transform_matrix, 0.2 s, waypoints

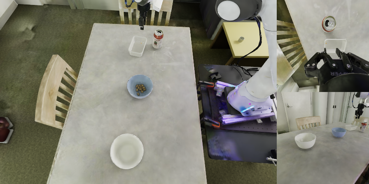R 571 -434 159, 0 4 -100, 18 98 4, 46. Camera 540 395 852, 4 -45 -89, -100 -7 0
matrix: -0.984 0.180 -0.002 0.571 0.180 0.983 0.042 -0.434 0.009 0.041 -0.999 0.159; gripper: 0.046

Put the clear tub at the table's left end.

matrix: -0.985 0.174 0.006 0.584 0.174 0.983 0.059 -0.453 0.004 0.059 -0.998 0.117
